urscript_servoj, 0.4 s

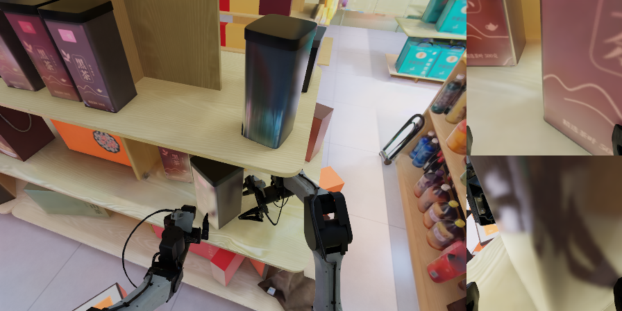R joints 10 123 95 -65 -74 -89, 367 -2 57, -18 94 -28, 98 17 -7, 98. L joints -15 63 13 37 -5 0, 333 161 53, 96 -16 -23, -17 -99 -2, 97. Camera -121 29 794, 70 -1 -71, -1 -100 0
servoj([0.1694, 2.1518, 1.6540, -1.1351, -1.2838, -1.5591]) # right
rq_move(0) # right
servoj([-0.2531, 1.1030, 0.2319, 0.6445, -0.0815, 0.0023]) # left
rq_move(3) # left

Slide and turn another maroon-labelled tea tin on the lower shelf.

servoj([0.1234, 2.1899, 1.6651, -1.3366, -1.3441, -1.8574]) # right
servoj([-0.3750, 1.0394, 0.2429, 0.5681, -0.1858, -0.0412]) # left
rq_move(0) # left
